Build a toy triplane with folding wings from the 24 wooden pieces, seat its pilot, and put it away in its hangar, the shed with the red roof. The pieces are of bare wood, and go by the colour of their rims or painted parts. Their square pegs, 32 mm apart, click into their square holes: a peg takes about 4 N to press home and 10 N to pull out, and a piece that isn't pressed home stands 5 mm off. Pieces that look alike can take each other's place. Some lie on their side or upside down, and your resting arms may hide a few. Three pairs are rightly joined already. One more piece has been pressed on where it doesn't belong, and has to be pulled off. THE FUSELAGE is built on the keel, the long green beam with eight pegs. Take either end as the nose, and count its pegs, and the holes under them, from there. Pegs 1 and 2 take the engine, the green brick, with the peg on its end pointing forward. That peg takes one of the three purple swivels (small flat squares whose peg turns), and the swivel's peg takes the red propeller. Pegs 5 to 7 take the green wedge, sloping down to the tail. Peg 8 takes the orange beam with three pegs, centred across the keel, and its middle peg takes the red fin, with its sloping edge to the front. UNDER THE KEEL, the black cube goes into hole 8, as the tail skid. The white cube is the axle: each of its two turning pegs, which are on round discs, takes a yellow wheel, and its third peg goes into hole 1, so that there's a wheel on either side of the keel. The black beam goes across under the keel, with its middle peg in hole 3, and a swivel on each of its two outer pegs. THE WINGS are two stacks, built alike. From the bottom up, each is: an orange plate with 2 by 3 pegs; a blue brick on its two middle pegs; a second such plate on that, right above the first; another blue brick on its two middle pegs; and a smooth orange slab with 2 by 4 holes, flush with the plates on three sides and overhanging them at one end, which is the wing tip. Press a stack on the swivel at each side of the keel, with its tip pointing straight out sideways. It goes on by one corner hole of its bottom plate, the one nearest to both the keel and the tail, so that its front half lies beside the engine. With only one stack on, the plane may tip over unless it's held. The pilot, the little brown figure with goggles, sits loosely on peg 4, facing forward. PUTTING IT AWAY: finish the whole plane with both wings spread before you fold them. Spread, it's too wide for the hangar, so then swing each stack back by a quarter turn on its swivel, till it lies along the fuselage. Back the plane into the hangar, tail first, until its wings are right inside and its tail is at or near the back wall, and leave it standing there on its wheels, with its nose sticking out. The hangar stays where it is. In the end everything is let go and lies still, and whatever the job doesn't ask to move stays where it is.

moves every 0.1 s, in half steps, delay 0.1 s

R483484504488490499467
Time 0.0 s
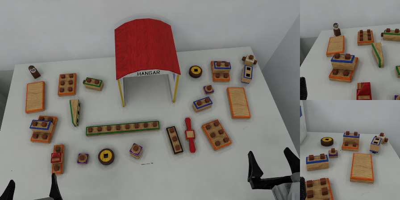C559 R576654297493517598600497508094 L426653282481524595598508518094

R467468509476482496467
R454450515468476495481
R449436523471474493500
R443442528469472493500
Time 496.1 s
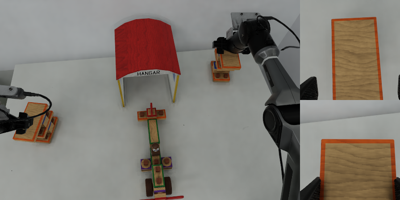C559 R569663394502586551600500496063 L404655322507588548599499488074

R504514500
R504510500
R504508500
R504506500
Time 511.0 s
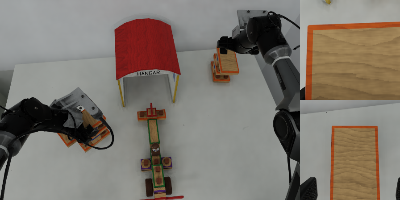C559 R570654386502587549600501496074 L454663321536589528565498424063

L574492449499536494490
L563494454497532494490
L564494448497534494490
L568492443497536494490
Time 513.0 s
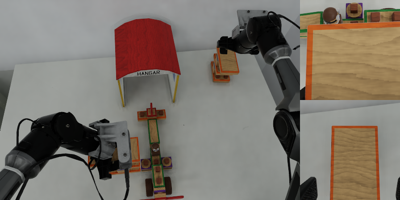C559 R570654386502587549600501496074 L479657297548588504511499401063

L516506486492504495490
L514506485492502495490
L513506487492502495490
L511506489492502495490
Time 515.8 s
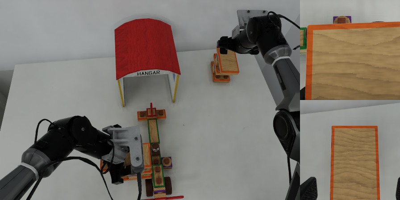C559 R570654386502587549600501496074 L486660294550587499509494401063

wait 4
L500500502
L500500504502502500490
L500504504
L500508502
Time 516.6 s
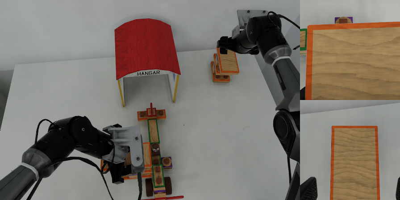C559 R570654386502587549600501496074 L487660295550587500509495401063

L500506502
L500506500
L500504500
hold
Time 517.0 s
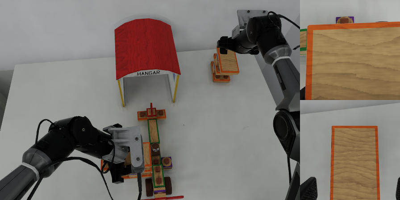C559 R570654386502587549600501496074 L487660295550587501508496400063

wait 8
L500502500
L500506500
L500506500
L500506498
L500506498
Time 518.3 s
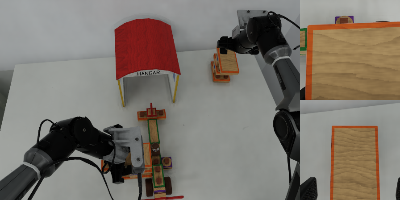C559 R570654386502587549600501496074 L487661295550587500508496400063

L500508500
L500506500
L500504500
hold
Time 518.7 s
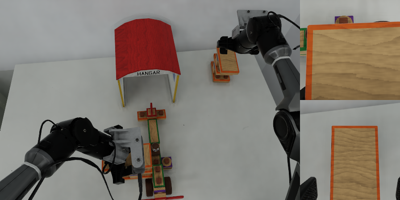C559 R570654386502587549600501496074 L487662295550586500508495400063

hold
L500504500500500502490
L500506502
L498510500500502504490
L496514498
L496514496498502504490
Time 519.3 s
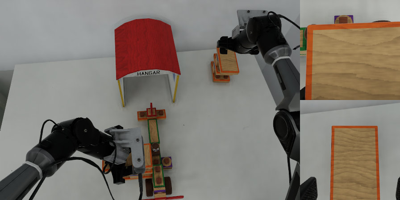C559 R570654386502587549600501496074 L487663295550587500508495400063

L494518495497502506490
L492522495497502506490
L493522493497502506490
L493520493497502506490
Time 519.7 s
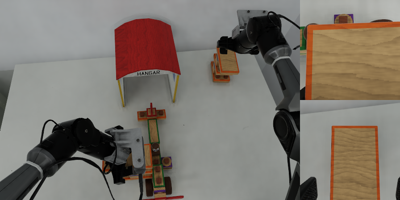C559 R570654386502587549600501496074 L487663295550587500508495400063

L493518493495502506490
L491518493495502506490
L491518491495502506490
L491518491495504506490
L489520491495504506490
L500500500500500500490
hold
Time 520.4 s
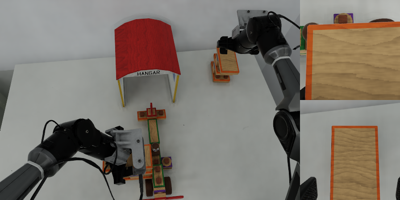C559 R570654386502587549600501496074 L487664295549587500508495400063

hold
hold
L498500502500500500490
L500496502502500498490
L500496502
L500496502
hold
L498498502
L500496502
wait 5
R501520506502500500519 L500496502
R501534510504500500519 L500496502
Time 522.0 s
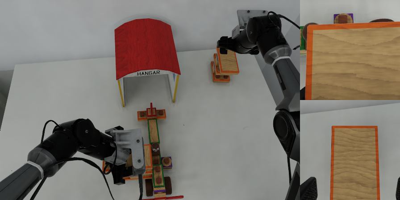C559 R570654386501587549600501496078 L487664295550587500508496400063

R501544512504500500510 L500496502
R501532508 L500496502
R501528508 L500496502
R503528506 L500496502
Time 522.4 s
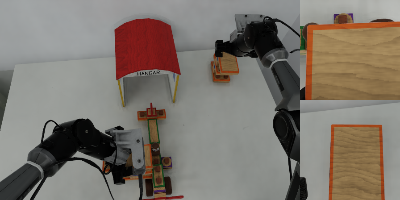C559 R569659387501586550600501497092 L487664295550587500508496400063

R503530506 L500496502
R504530504
R504528504
R504528504
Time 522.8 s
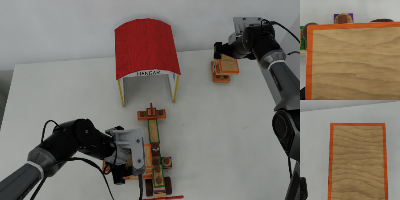C559 R569662388501586551600501497092 L487664295550587500508496400063

R503526506502502500500
R504522504
R504516502
R504512502
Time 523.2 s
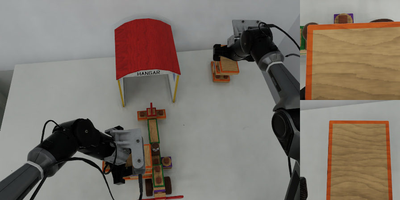C559 R569665388500586551600502496092 L487664295550587500508496400063

R504508502
R504508500
R504508500
R504508500
